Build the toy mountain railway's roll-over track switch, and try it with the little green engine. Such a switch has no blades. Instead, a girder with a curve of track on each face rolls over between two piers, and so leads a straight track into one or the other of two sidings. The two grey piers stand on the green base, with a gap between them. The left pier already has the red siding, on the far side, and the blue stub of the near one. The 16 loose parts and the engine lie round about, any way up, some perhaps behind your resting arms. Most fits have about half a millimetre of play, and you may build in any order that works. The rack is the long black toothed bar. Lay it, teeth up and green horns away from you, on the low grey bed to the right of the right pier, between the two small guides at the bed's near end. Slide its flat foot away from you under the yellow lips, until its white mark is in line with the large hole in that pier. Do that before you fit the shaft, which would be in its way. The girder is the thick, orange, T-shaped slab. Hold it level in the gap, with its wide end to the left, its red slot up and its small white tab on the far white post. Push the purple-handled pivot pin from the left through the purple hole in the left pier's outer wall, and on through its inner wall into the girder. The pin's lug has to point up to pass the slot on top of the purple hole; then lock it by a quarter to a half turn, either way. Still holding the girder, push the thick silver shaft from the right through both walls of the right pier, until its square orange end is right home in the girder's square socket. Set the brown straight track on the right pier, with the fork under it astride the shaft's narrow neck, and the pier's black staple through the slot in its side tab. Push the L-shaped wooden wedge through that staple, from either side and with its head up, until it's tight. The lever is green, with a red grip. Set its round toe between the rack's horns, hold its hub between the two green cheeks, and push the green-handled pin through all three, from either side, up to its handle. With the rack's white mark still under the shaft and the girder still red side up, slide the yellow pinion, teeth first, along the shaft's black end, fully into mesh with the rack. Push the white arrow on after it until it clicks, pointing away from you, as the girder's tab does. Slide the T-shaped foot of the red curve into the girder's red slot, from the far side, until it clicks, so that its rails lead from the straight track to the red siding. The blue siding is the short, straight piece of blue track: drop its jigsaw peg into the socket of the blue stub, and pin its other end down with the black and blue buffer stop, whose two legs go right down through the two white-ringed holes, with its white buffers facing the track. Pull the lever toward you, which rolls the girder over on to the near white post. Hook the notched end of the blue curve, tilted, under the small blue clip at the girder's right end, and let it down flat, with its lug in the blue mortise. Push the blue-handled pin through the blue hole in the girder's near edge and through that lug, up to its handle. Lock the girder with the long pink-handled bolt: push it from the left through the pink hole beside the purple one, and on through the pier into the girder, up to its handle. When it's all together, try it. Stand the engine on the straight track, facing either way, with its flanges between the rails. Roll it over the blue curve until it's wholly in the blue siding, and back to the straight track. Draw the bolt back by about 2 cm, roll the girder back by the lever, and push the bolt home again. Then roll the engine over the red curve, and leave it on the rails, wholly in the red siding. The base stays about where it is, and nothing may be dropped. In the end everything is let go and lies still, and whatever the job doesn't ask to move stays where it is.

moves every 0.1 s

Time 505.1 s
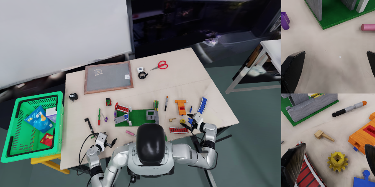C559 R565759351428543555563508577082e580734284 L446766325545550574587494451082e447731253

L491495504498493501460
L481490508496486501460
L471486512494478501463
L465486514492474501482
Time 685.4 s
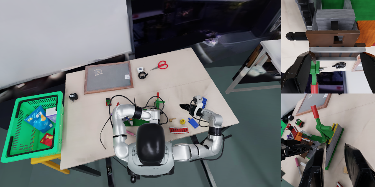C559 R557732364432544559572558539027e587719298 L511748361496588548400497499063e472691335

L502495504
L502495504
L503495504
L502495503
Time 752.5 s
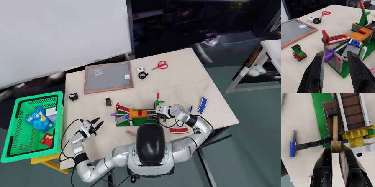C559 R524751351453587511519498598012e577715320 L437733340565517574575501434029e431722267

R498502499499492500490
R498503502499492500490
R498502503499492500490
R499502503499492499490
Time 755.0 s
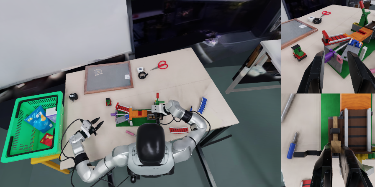C559 R518752352452588500499500600012e572714325 L437733340565517574575501434029e431722267

R496499499
R496500499
R496500499
R497500499
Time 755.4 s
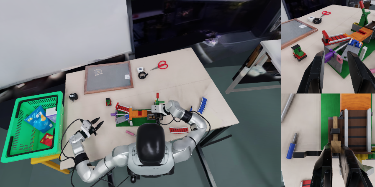C559 R518752352452588500499499600012e572714325 L437733340565517574575501434029e431722267

R497499499
R497500499
R497500499
R497499499
R497500499
R497500499
R497500499
R497500499
R498500500
R499500500
R499500500500500500514
R499500500500500500508
R499500500500500500505
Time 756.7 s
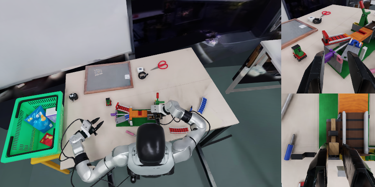C559 R517752353452587502499497600020e572714325 L437733340565517574575501434029e431722267

R501500498
R501500498
R501500498
hold
hold
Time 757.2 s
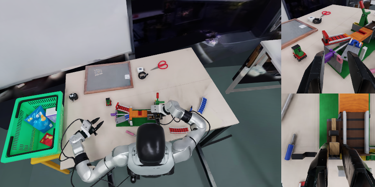C559 R517752353452588501499498600020e572713325 L437733340565517574575501434030e431722267

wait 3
R505493499
R510486498
R513482499499500503500
R513483500498500507500
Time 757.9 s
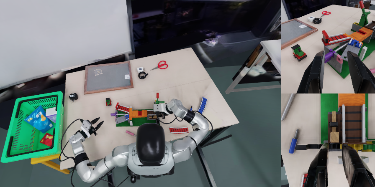C559 R521748352452588501500499600020e574711324 L437733340565517574575501434030e431722267

R521489501498500512532
R530494502498502515532
R542502499500503515519
R548506496502503514500
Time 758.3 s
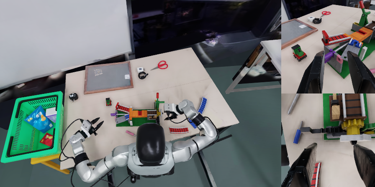C559 R534748351439579499504504600051e583712312 L437733340565517574575501434030e431722267

R552512490504501509500
R550514487506500506500
R549517481506499501500
R548519478506499499500
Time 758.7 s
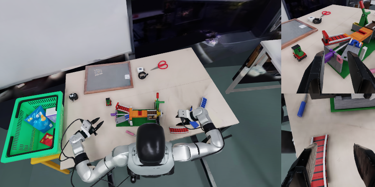C559 R553756344435576502505502600051e588712299 L437733340565517574575501434030e431722267

R543518478505497497500
R538517479505497496500
R530514482503497495500
R523511485502498496500
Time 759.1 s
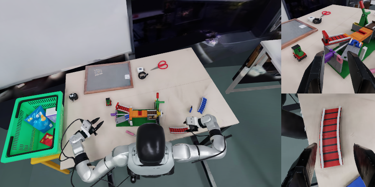C559 R565762337438578503502497600051e589711293 L437733340565517574575501434030e431722267

R514506492
R508503495
R504502497
R504502497
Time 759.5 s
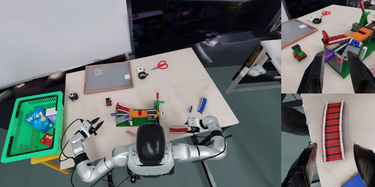C559 R566762336439579504501496600051e589711293 L437733340565517574575501434030e431722267

R503502497
R504502497
R503501498
R502500499
hold
